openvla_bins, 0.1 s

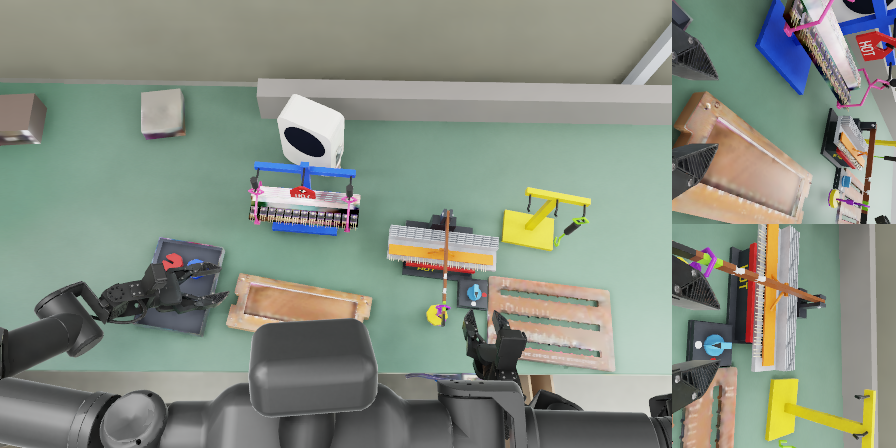R 329 204 1145, 5 -54 84, 100 6 -2, 47. L -271 138 1232, 82 -11 57, 36 86 -35, 60. Camera 1278, 1 -38 -92

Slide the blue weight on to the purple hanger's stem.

128 128 128 128 128 128 112 107 125 133 129 127 124 142
